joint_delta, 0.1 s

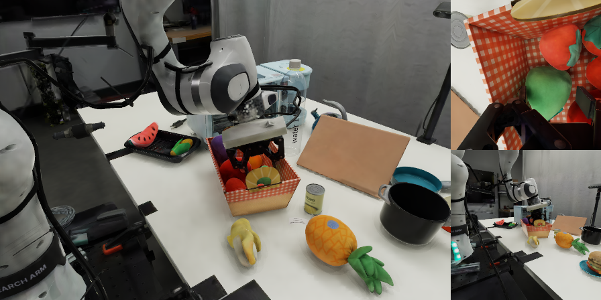R joints 19 15 -15 -142 -19 165 -33, 518 35 59, 19 -13 -97, -81 54 -23, 66. Camera 104 -456 497, 46 74 -50, 84 -55 -4

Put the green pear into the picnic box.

R501494500498500495500499
